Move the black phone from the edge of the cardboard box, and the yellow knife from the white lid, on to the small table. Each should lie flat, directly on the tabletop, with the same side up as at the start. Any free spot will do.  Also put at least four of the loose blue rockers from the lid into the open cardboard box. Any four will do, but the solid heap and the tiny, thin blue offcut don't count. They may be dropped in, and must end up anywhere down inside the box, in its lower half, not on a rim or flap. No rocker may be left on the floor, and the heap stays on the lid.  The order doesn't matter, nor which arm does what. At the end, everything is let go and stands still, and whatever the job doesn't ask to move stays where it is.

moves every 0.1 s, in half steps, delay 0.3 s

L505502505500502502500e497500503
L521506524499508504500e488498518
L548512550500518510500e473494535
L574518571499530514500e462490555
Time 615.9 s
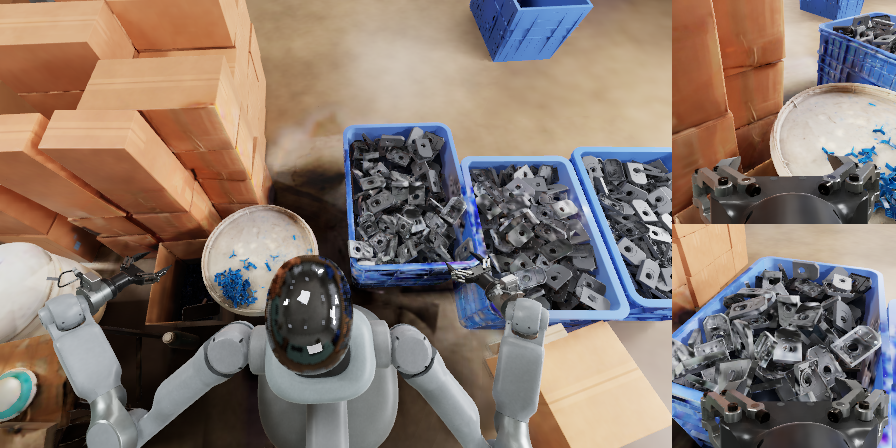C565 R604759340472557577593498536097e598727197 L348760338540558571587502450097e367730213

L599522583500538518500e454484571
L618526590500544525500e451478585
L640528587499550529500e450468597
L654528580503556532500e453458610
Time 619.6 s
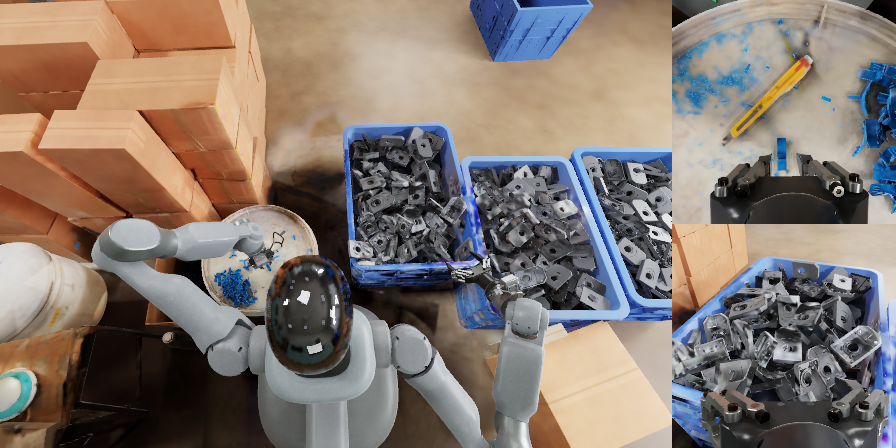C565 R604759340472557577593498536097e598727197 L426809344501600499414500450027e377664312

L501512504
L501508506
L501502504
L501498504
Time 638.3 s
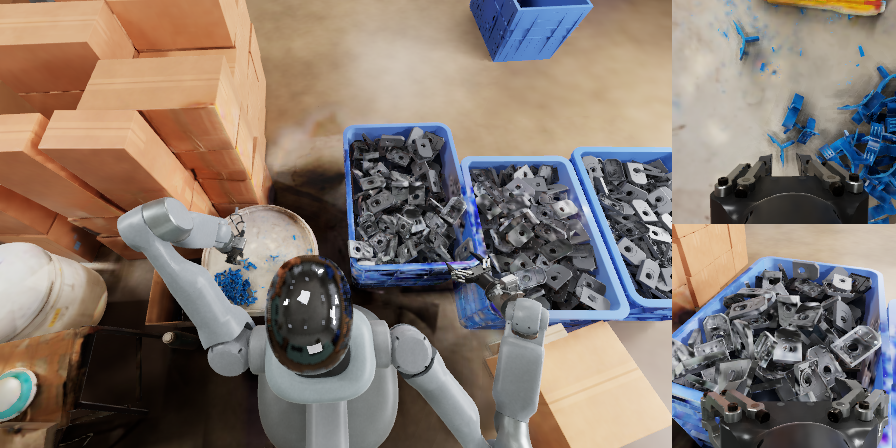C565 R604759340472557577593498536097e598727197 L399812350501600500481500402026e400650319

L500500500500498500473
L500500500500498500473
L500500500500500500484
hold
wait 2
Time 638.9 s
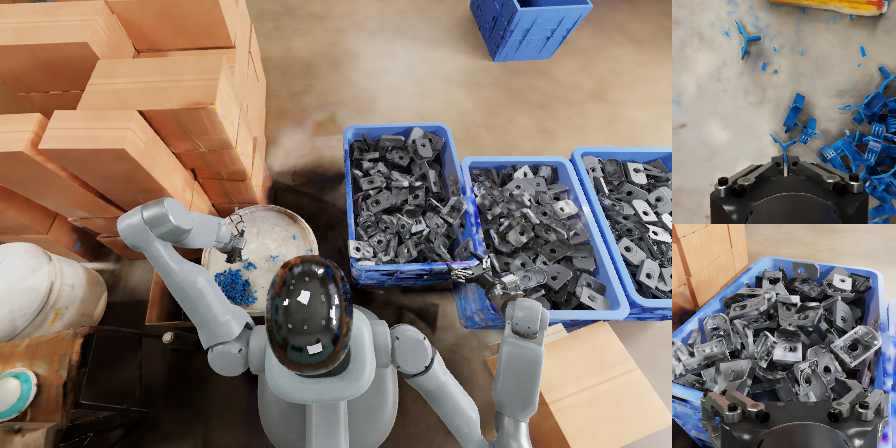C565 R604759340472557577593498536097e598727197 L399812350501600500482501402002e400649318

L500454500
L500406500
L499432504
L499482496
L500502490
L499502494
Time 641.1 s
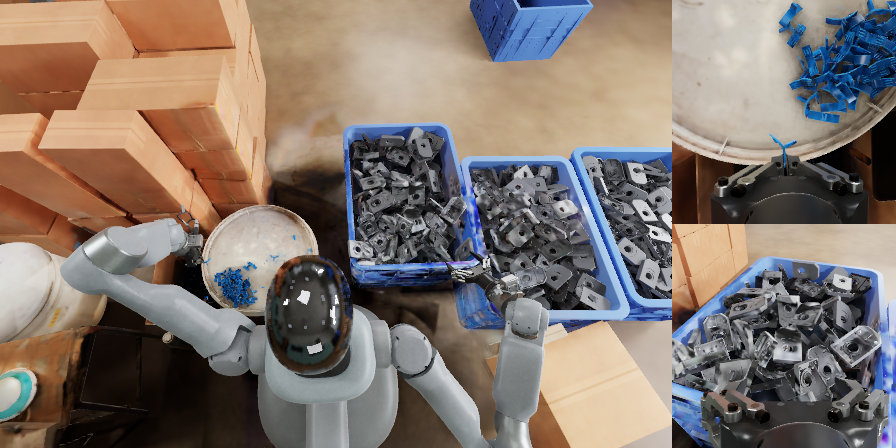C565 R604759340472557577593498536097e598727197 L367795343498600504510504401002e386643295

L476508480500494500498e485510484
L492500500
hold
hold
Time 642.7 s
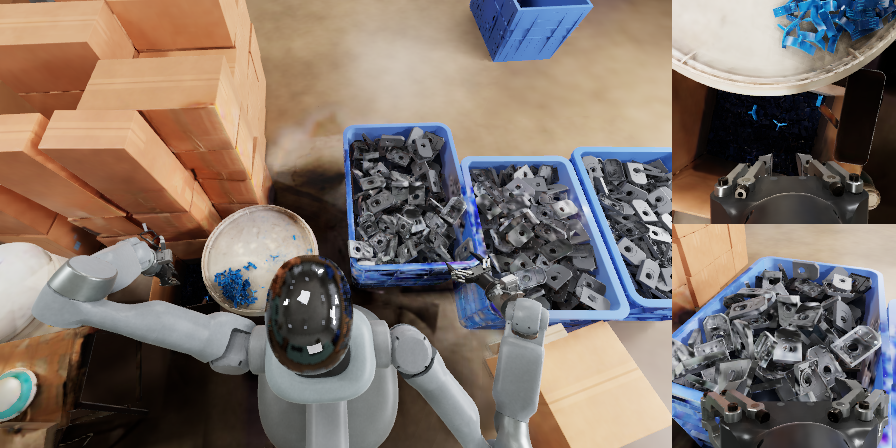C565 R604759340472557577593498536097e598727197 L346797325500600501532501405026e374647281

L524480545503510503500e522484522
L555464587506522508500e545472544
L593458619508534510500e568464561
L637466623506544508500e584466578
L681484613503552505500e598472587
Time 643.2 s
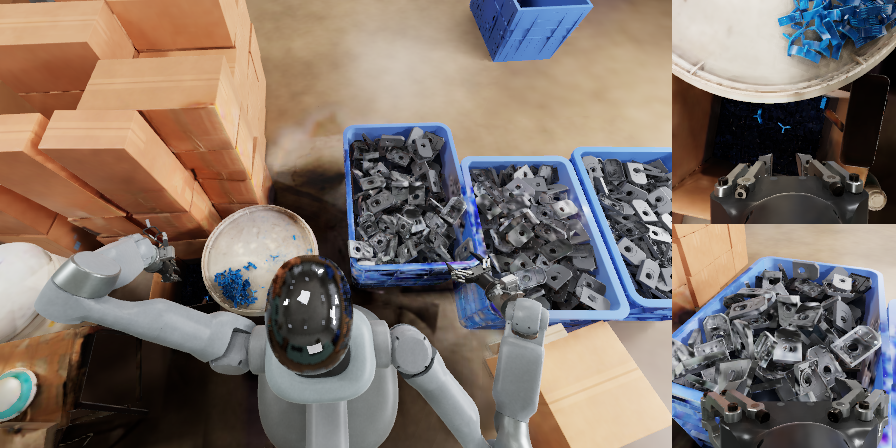C565 R604759340472557577593498536097e598727197 L349795332498600503528503404026e378645285

L714508586498556501500e607484593
L731532549492556498500e610498592
L728548509489554495500e605510585
L703552478489548495500e590516569
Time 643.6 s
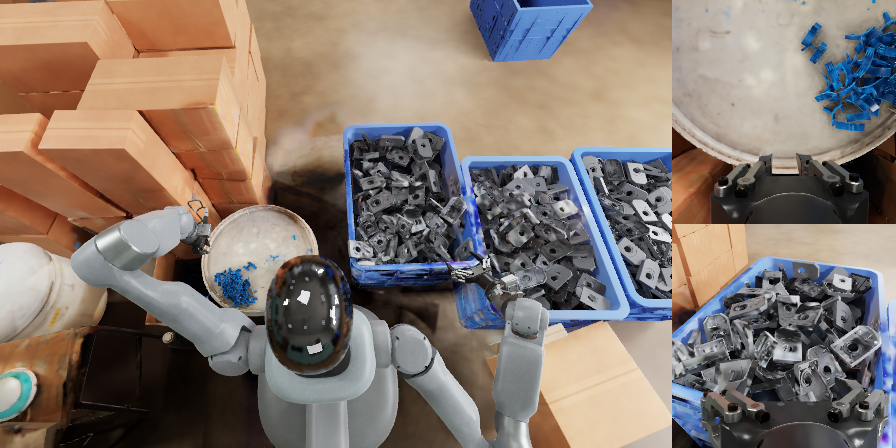C565 R604759340472557577593498536097e598727197 L378789356495600508495508400026e395639300

L657546462489536495500e570518550
L596530467491522496500e542512531
L536512486496508499500e516506512
L507502498
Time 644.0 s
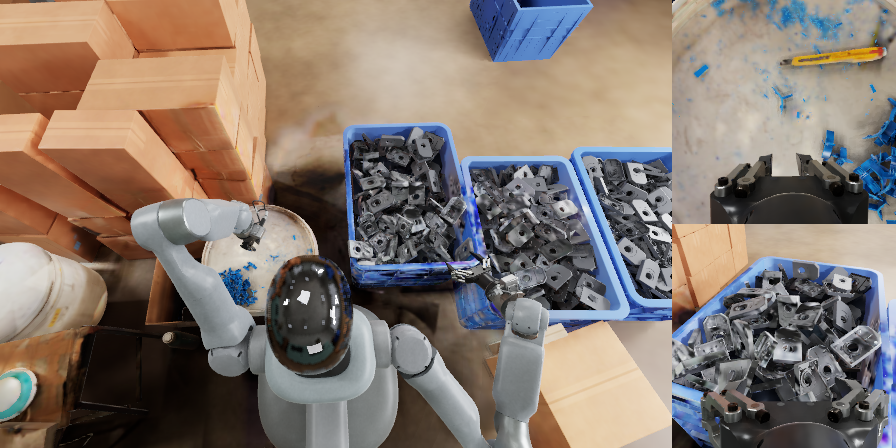C565 R604759340472557577593498536097e598727197 L421797358499600503461502408026e415640315

hold
hold
hold
hold
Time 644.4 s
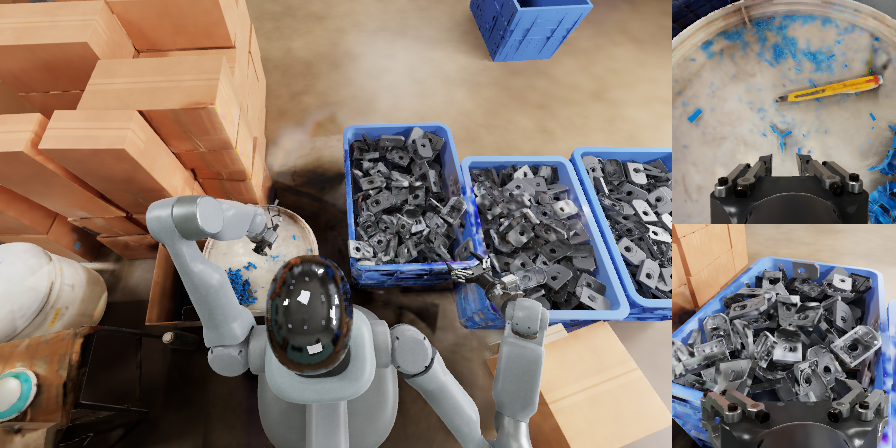C565 R604759340472557577593498536097e598727197 L429800355500600500455500411026e419642319

L502520500
L502534500
L502536499e456534522
L501528504e445532516
L505522503
L503518503
L501514504e476518507
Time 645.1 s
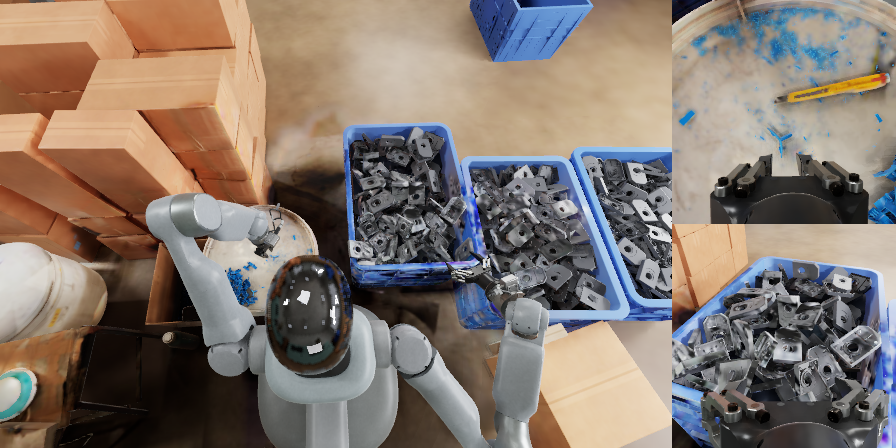C565 R604759340472557577593498536097e598727197 L429806355500600500455500411026e416646322

L499512504e470518505
L501512502
L501512502
L499512504
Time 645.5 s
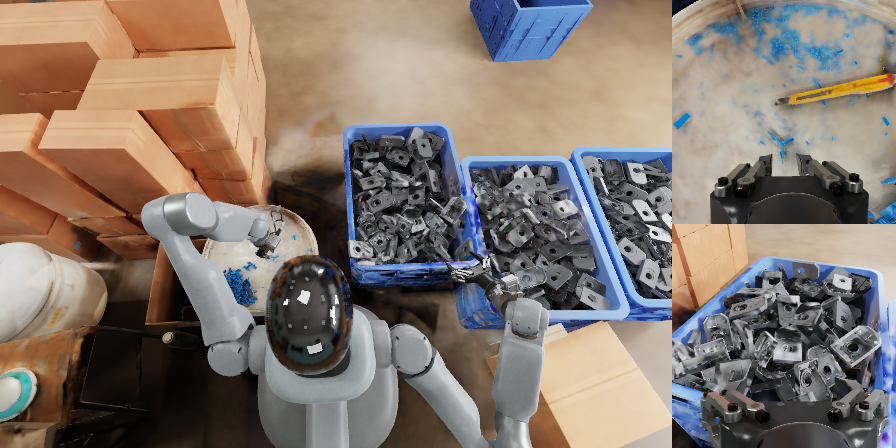C565 R604759340472557577593498536097e598727197 L429809355500600500455500411026e411650324

L499506504e483510502
L499502504e484508500
hold
hold
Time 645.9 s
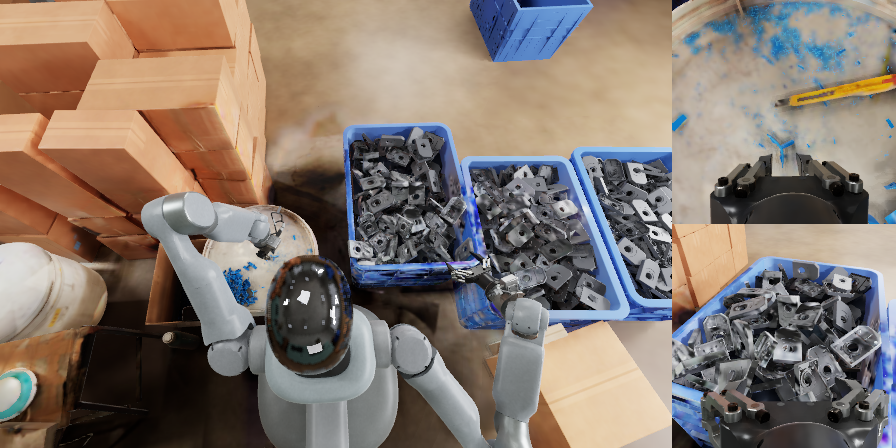C565 R604759340472557577593498536097e598727197 L429811355500600500455500411026e409652325

hold
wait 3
L500500500500498500473
L500500500500498500473
L500500500500500500484
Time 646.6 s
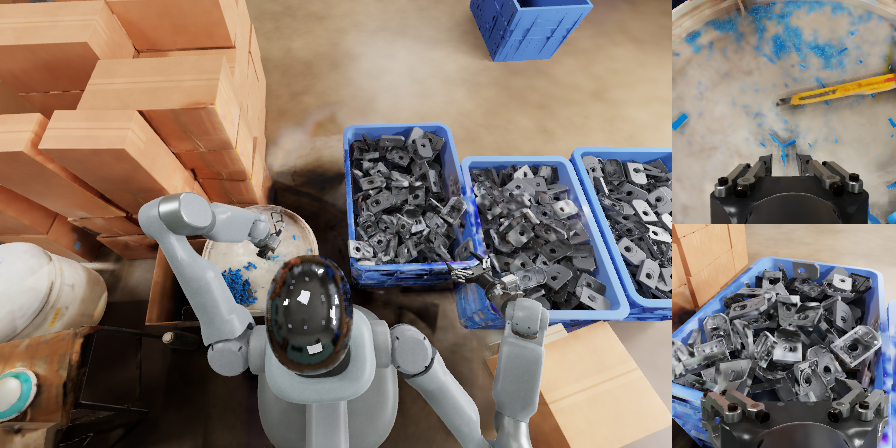C565 R604759340472557577593498536097e598727197 L430812355500600500455500411026e407653325

hold
hold
hold
L500454500
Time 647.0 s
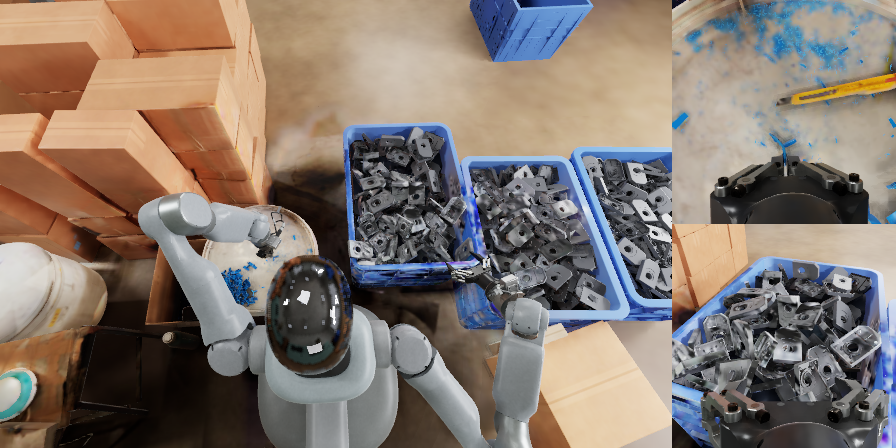C565 R604759340472557577593498536097e598727197 L429812355500600500455500410002e407653325

L500406500
L501432504
L500482498
L498502489
L498502493
L499502496
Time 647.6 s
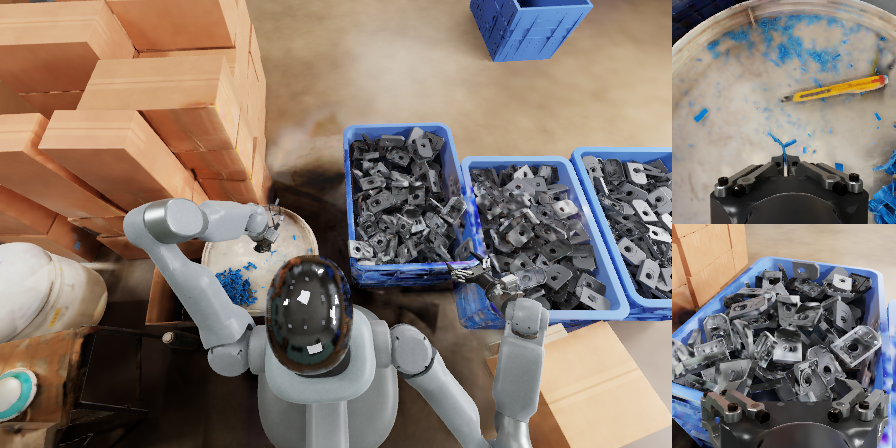C565 R604759340472557577593498536097e598727197 L430799357500600501455501411002e407645317

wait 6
L485496505502498500498e491498494
L445486522506496501498e475492477
L392470538512494503498e453486456
L342458542516492504498e436484433
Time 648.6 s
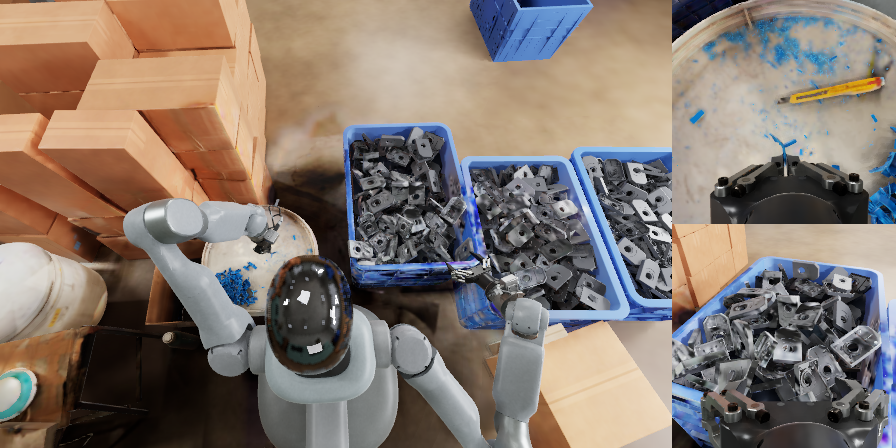C565 R604759340472557577593498536097e598727197 L429800356500600500456500410002e406645316

L307456526513490505498e425488418
L286464494509488504498e417498408
L285478455505488503498e415508401
L302500418500490502498e417520402
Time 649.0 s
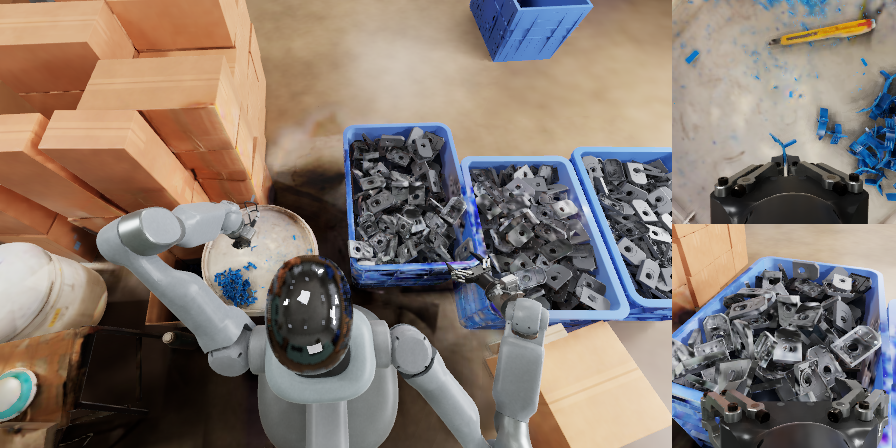C565 R604759340472557577593498536097e598727197 L410795360499600506457505410002e398643309

L334520393494492499498e423530408
L368534380491494496498e433536420
L404540387489496493498e446538434
L437536411491498494498e460532453
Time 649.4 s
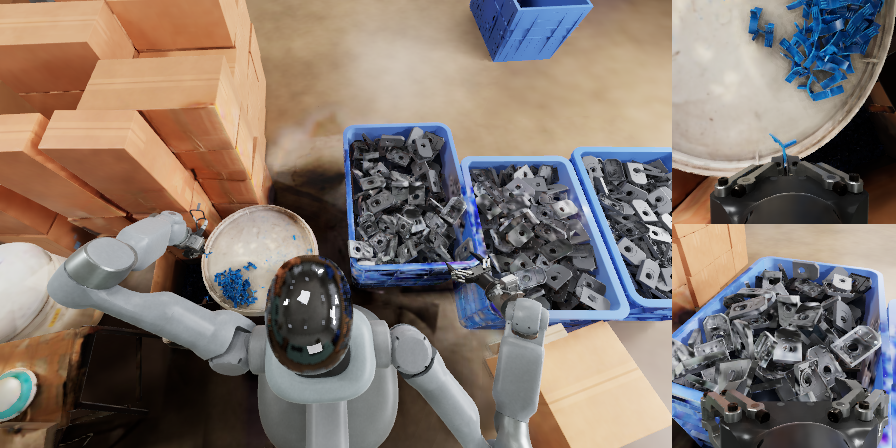C565 R604759340472557577593498536097e598727197 L364792348497600508463506407002e379645287

L465522447495500497498e478520472
L486508482e492508490
L494500501
L495498505
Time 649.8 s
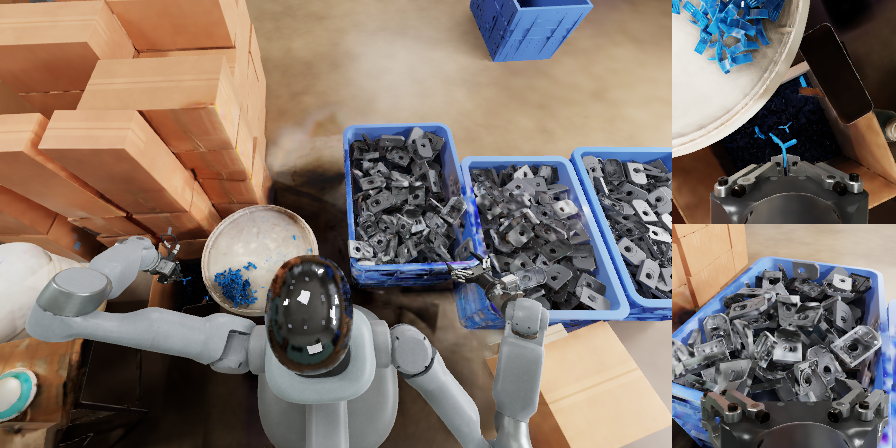C565 R604759340472557577593498536097e598727197 L347799327501600500464501407002e369652275

L495498503
L497498503
hold
hold
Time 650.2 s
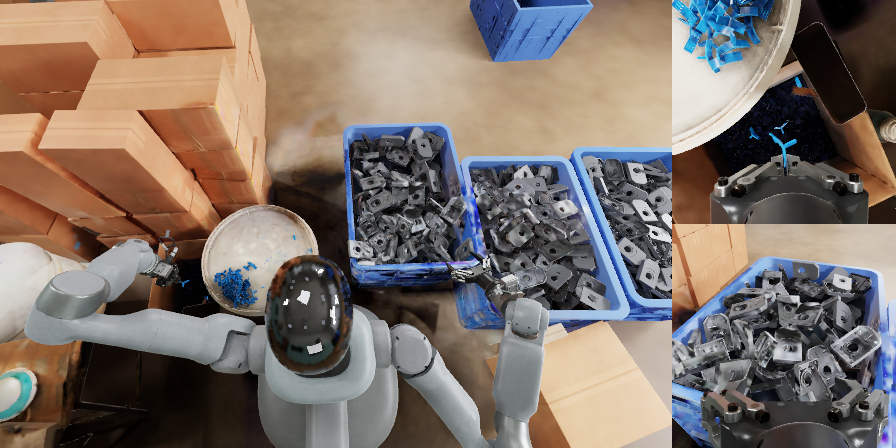C565 R604759340472557577593498536097e598727197 L346800325501600500464500407002e368653274

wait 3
L500490502500500500525
L500480502500500500525
L498484500500500502519
L499496498500498502505
L503502495
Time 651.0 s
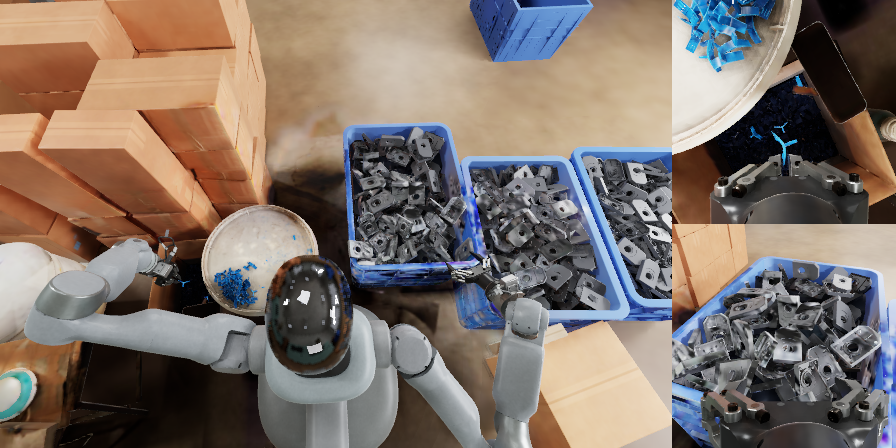C565 R604759340472557577593498536097e598727197 L346799326501600500464501407014e368652274

L503502495
L503500495
L501500496
hold
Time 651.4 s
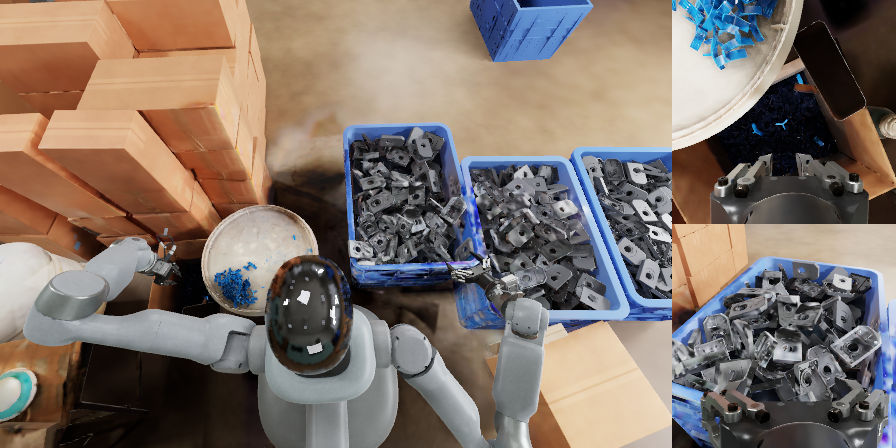C565 R604759340472557577593498536097e598727197 L345797326500600501464501407026e369651274

hold
hold
L506494508500506500500e505496505
L524480537503518505500e519482517
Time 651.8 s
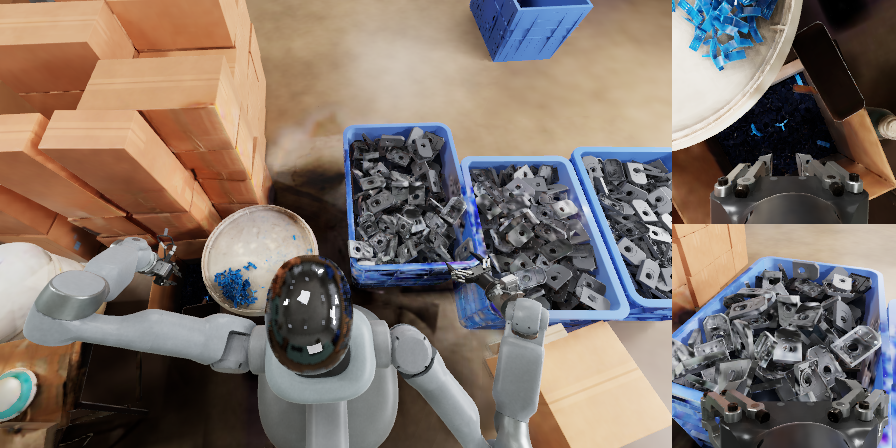C565 R604759340472557577593498536097e598727197 L345797326500600500465501406026e370650274

L552462574507536512500e541464535
L594454598509554514500e562452552
L639460605507570514500e579448566
L685476594505582514500e594452580
L723500564500592508500e607460587
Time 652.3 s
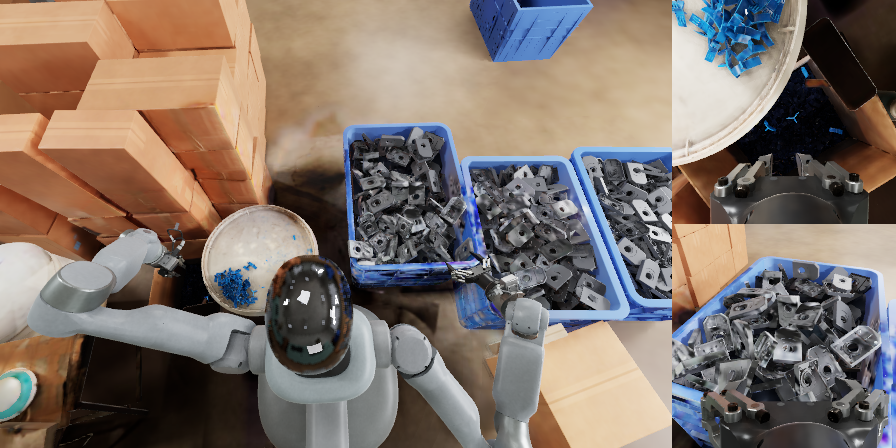C565 R604759340472557577593498536097e598727197 L351792336494600504448500414026e376646279

L748528514491596502500e612474592
L749546465484594498500e611488588
L731554421481588495500e604500580
L691552398479576493500e591508565
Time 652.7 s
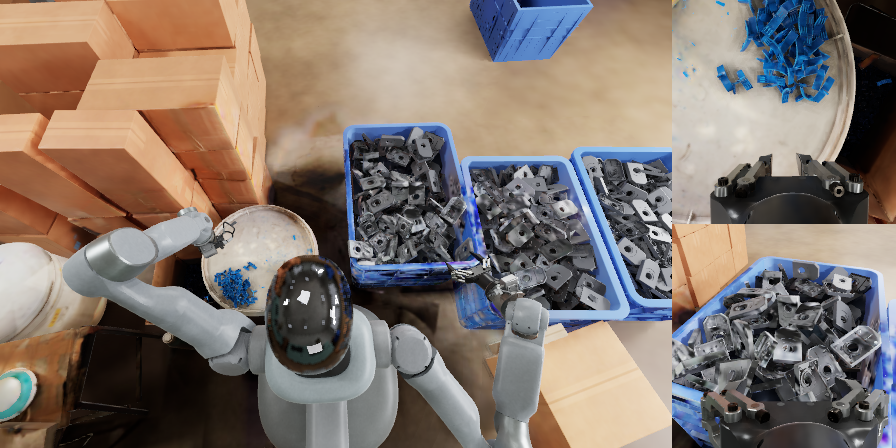C565 R604759340472557577593498536097e598727197 L383787354490599512413497452026e392637293

L638542397481558493500e568512549
L578524430487534495500e541508528
L532510469495514497500e516504510
L508502494
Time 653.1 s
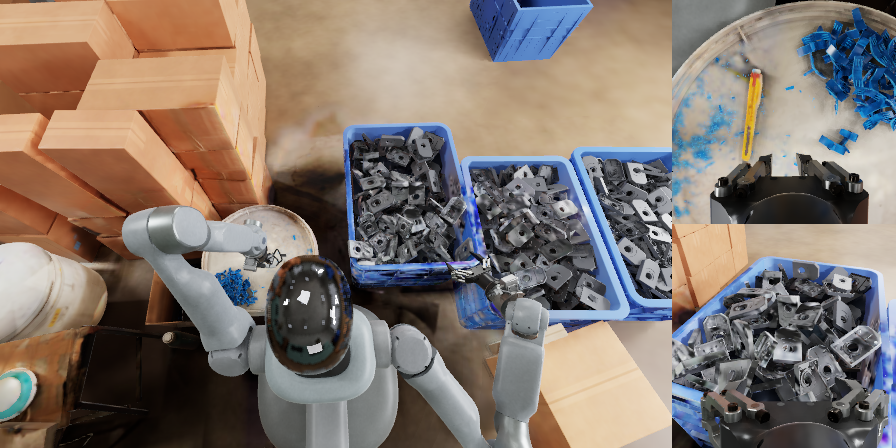C565 R604759340472557577593498536097e598727197 L432798340498600503402498517026e415636310

L504500499
hold
hold
hold
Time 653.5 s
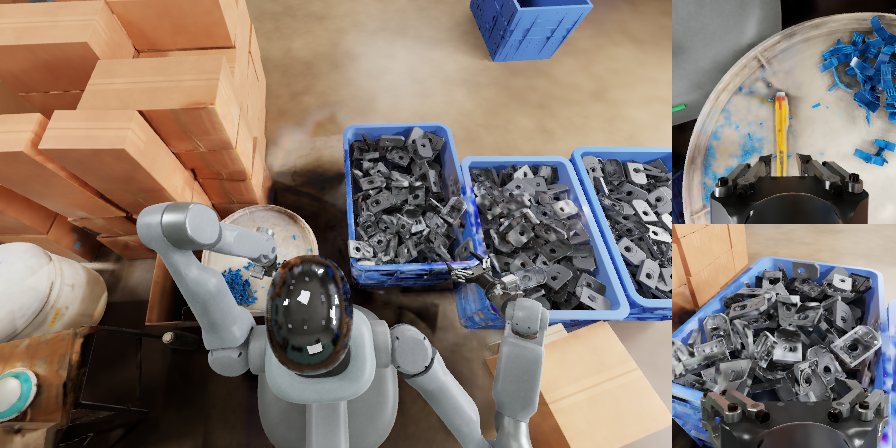C565 R604759340472557577593498536097e598727197 L438800334500600499404500527026e419637313

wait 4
L500520500500500500511
L501534502500500500511
L500534502500498500508e455542534
L499526504e441540525
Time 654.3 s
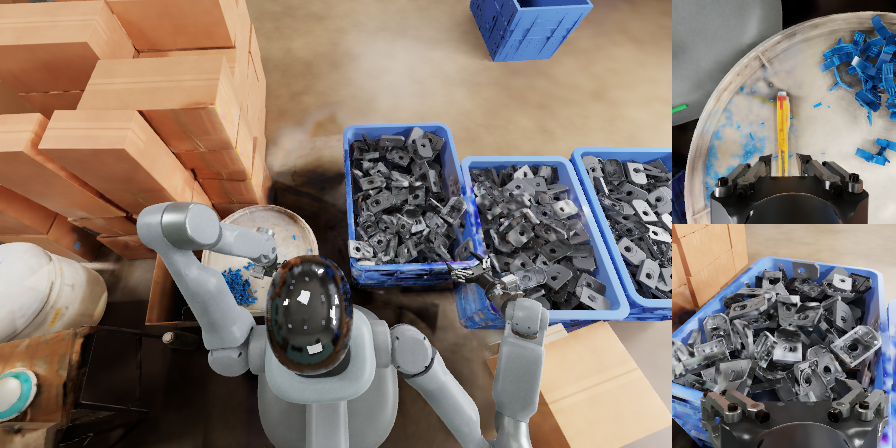C565 R604759340472557577593498536097e598727197 L439801334500600499404501528028e418638314

L504522501
L503518503
L501514504e474522512
L499512504e469524511
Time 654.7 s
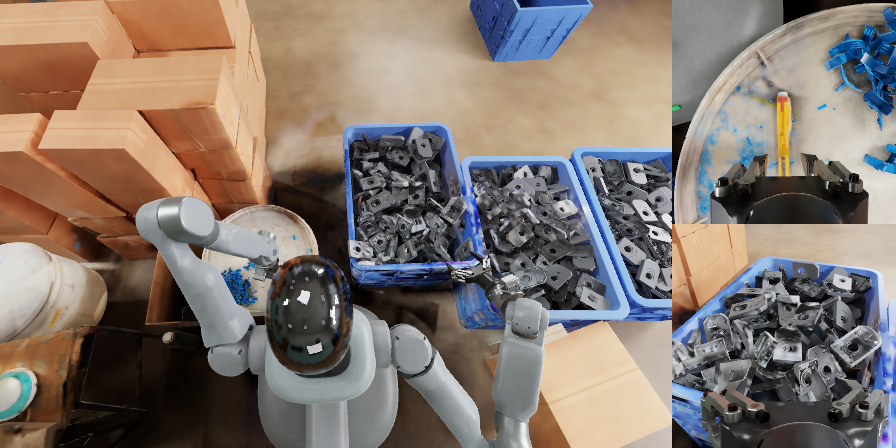C565 R604759340472557577593498536097e598727197 L439806334500600499404500527037e413644319

L501512502
L500512502
L499512504
L499506504e484514506
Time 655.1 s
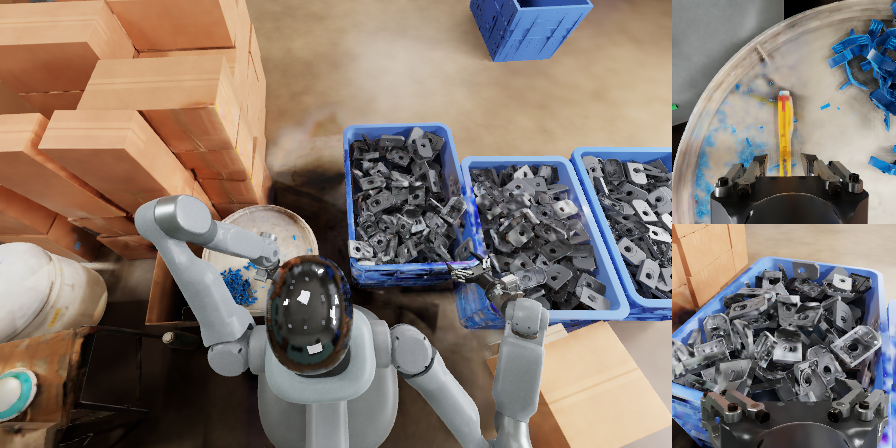C565 R604759340472557577593498536097e598727197 L439810334500600499404501527037e409649322

L499502504e484510500
hold
hold
hold
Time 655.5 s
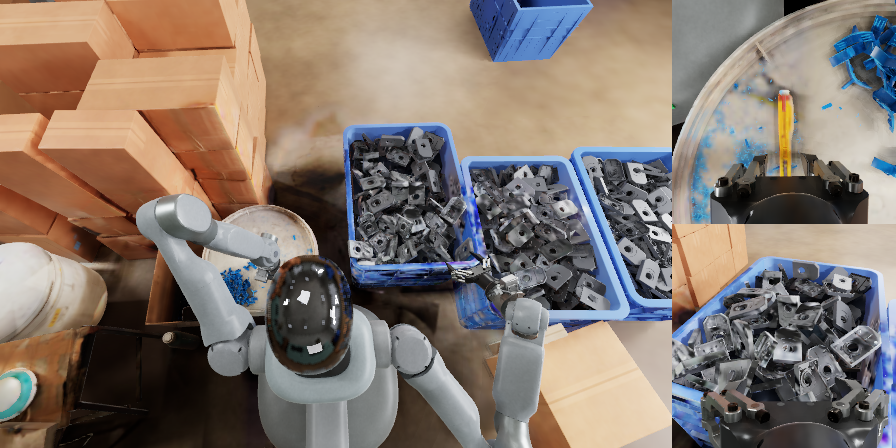C565 R604759340472557577593498536097e598727197 L439812334500600499404501527037e408651324

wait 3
L500500500500500500462
L500500500500500500463
L500500500500500500475
L500500500500500500487
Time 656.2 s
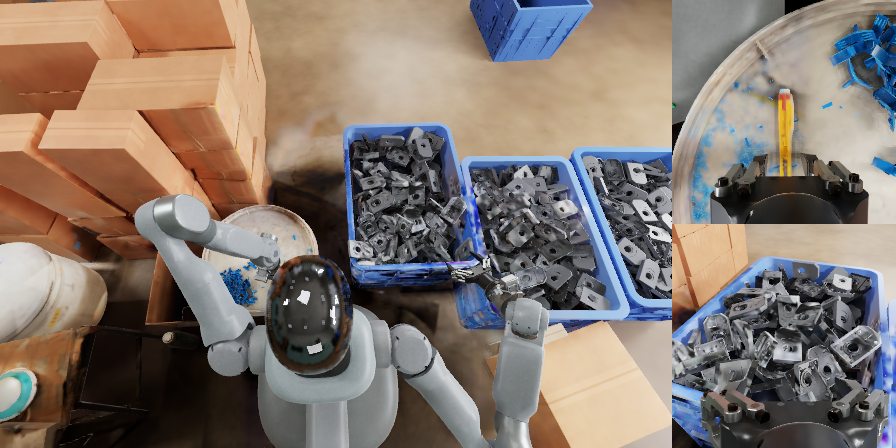C565 R604759340472557577593498536097e598727197 L439812335500600500404501527031e407651324

L500500500500500500487
L500500500500500500487
L500454500
L500410500
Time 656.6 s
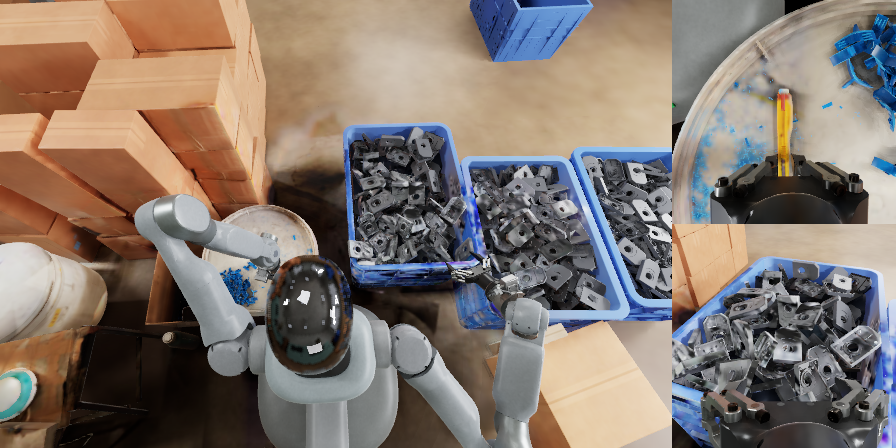C565 R604759340472557577593498536097e598727197 L439812335500600500404501527014e406650322

L487412503502484500490
L471434499500468500490
L460442497500462500490
L461442499500460500490
L478468497500478500490
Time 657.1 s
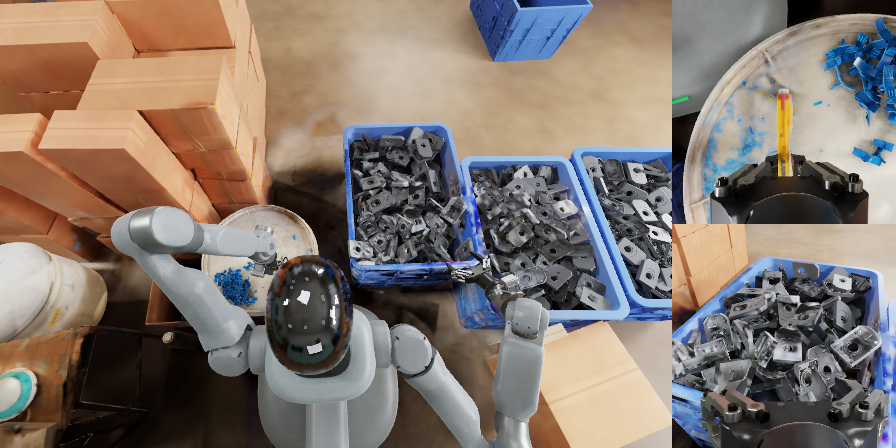C565 R604759340472557577593498536097e598727197 L437797335500600499402501519014e404640310

L492492500
L499500496
L499500496
hold
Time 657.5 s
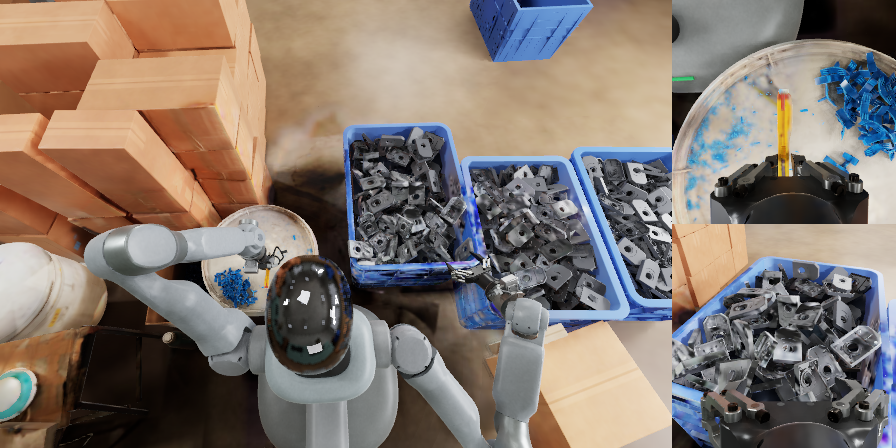C565 R604759340472557577593498536097e598727197 L432788335501600500400501499014e401635298

L499500496
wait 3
L489498512502494500490e500500500
L457490543507476504490e492498490
L410476585515454508490e481498477
L356462612522434509490e471498464
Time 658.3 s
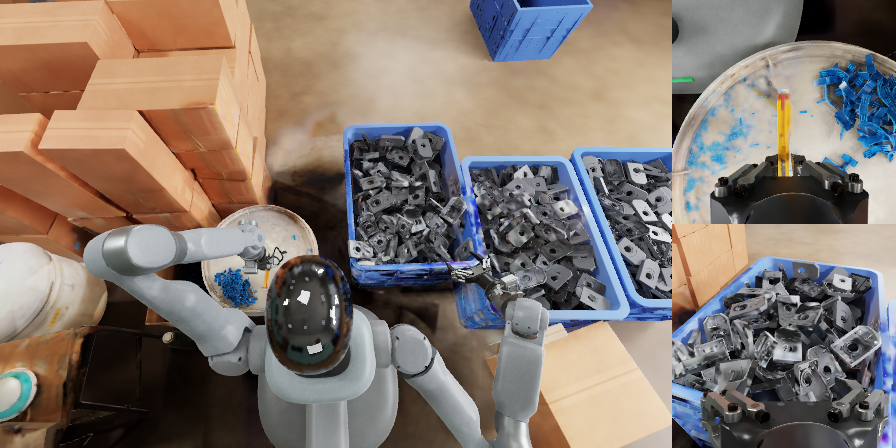C565 R604759340472557577593498536097e598727197 L431788335500600500400500498014e401634297

L302448613526418512490e464500452
L256436590526406512490e457502447
L226430554526396512490e456506442
L211430505522392509490e454510442
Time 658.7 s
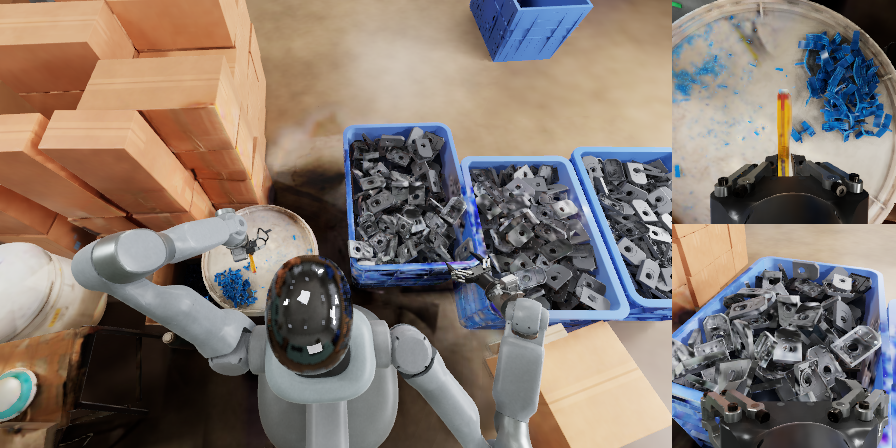C565 R604759340472557577593498536097e598727197 L409783350494599509408498461014e397634292

L216436457519394507490e454514442
L234444416515396506490e456518444
L274456388512406503490e461520449
L315468380510418500490e468520455
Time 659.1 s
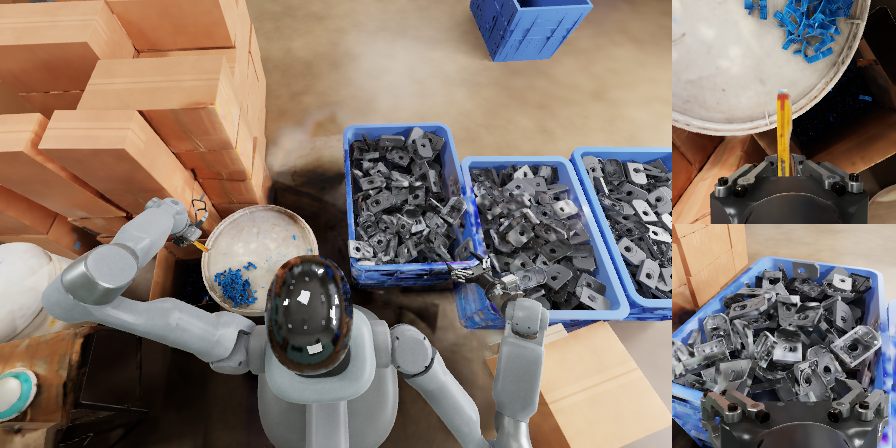C565 R604759340472557577593498536097e598727197 L355770355477596514460503408014e388636280

L356478387509432498490e473518465
L400484410505450497490e479514475
L441490445502472499490e487510485
L476494482502490500490e496504493
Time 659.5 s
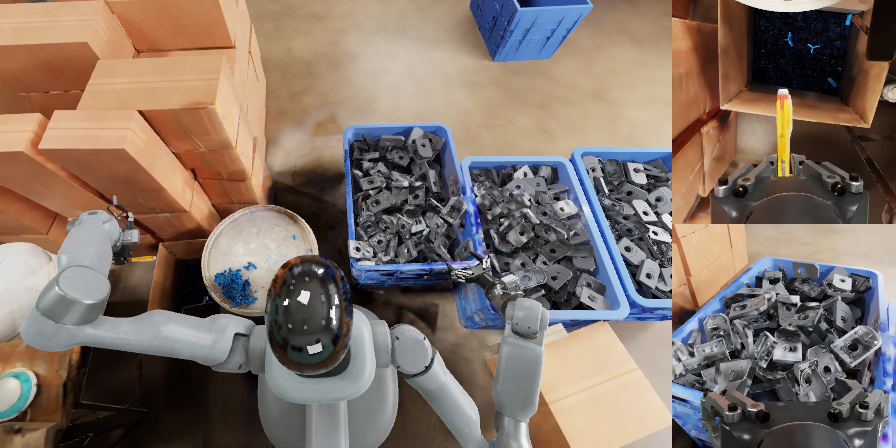C565 R604759340472557577593498536097e598727197 L313763333472596504524511404014e380639271

L493496496
hold
hold
hold
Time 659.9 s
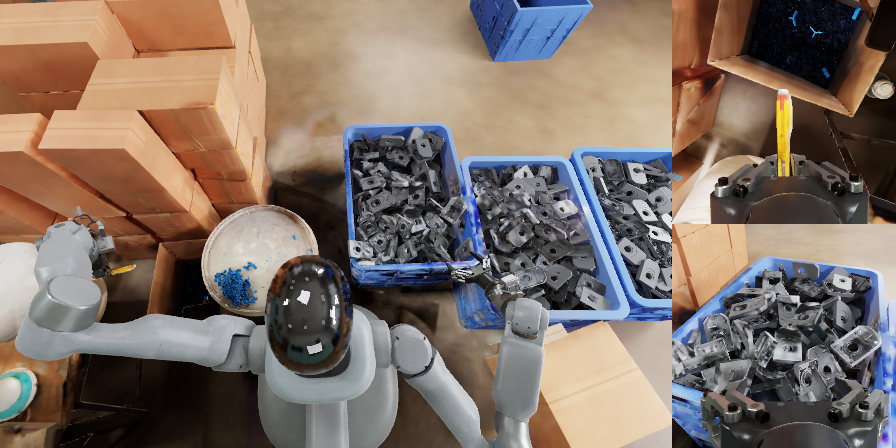C565 R604759340472557577593498536097e598727197 L303762323472596500541512409014e378641267

L490498489500494500490e499502498
L469498460502478499490e492506490
L441498418505460497490e484514480
L420498378505444495490e476520472
L413500348506432491490e471528466
L414502327507422489490e468534463
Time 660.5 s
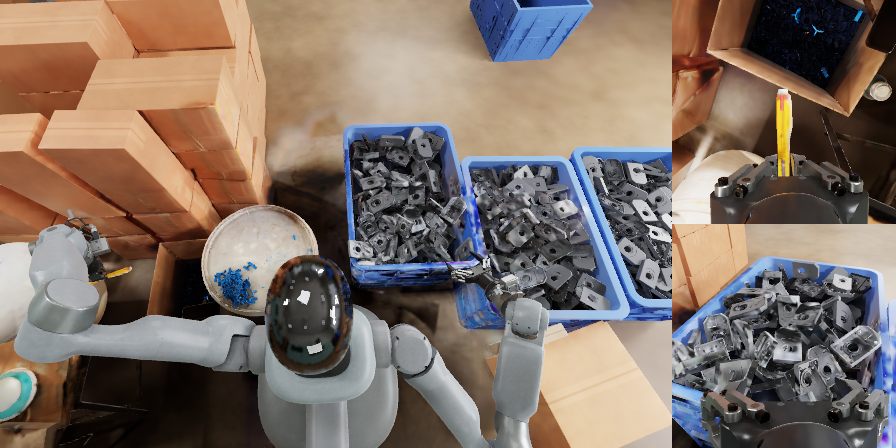C565 R604759340472557577593498536097e598727197 L300762317474596499551513415014e376643266

L424504317509420490490e466540463
L438506321508420492490e468542462
L450504330508424492490e467544465
L461504353510432492490e468546470
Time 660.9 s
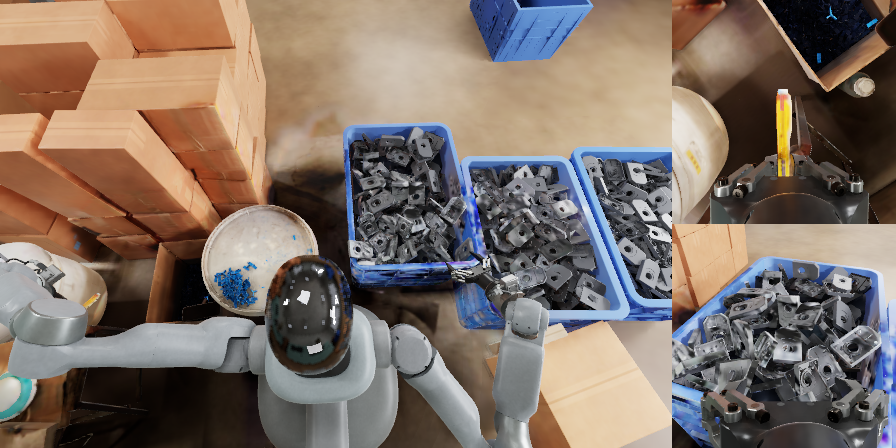C565 R604759340472557577593498536097e598727197 L286763286485599493587510452014e370649259

L467498373510440494490e471546475
L475496399509450496490e476542480
L477494423507460498490e481534485
L482494448504472499490e486528490
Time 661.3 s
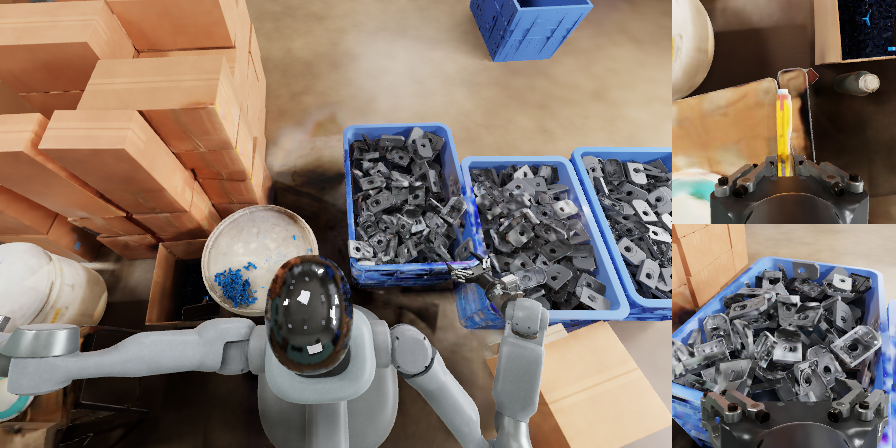C565 R604759340472557577593498536097e598727197 L278765255497600496600503503014e364658252

L487494470502486500490e493516494
L495496488e499504498
L499498498
hold
